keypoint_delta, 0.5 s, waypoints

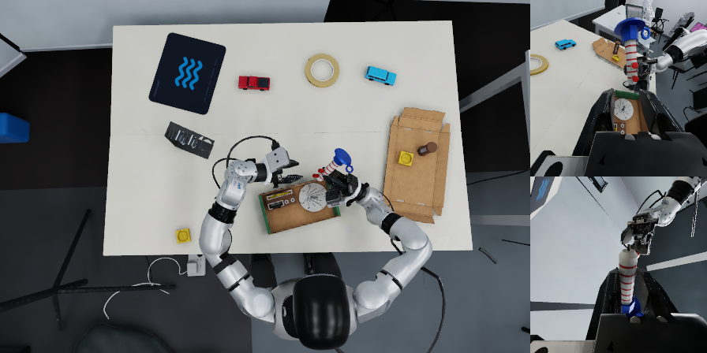R 167 1008 118, -83 -39 40, -8 -62 -78, 22. L 85 984 124, 89 44 10, 25 -30 -92, 34. Camera 1222, 0 99 11, 100 0 0

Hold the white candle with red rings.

R519499507496488480498517512 L508503500498503489508483504
